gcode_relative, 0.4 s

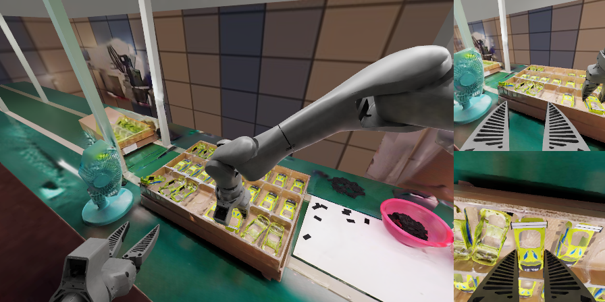R 497 -12 101, 31 -13 -94, 39 92 0, 49. L 348 257 225, 94 -4 -34, -7 -100 -7, 74. Base. Camera 49 24 670, 84 0 -55, 0 -100 -1

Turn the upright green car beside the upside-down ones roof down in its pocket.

T1 G91 G1 X9.1 Y7.3 Z72.3 A8.6 B1.4 C0.1 S44.0
T2 G91 G1 X38.8 Y-41.8 Z10.0 A7.8 B-9.6 C-17.2 S74.0
M100 (base) 0.0 0.1 0.1
